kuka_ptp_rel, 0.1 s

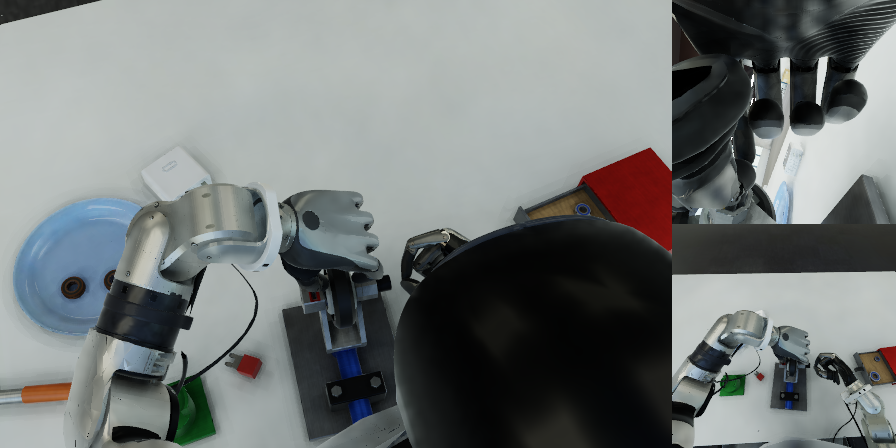R joints 18 -12 5 -11 -7 -11 25, 237 -50 97, 6 100 -3, -100 6 1, 0, tips -1 -82 130, -4 -96 127, 5 -76 88, 19 -80 85, 30 -85 75. L joints -42 30 -26 4 25 -60 -60, 238 15 127, -1 0 -100, -5 -100 0, 22, tips -1 78 134, -4 114 134, 7 79 84, 22 81 85, 36 82 77. Camera -32 94 714, 48 -14 -86, -27 -96 0

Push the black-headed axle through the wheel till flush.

R: PTP_REL {A1 -0.02, A2 0.20, A3 0.28, A4 0.04, A5 -0.32, A6 0.03, A7 -0.21}
L: GRIP(22.1)
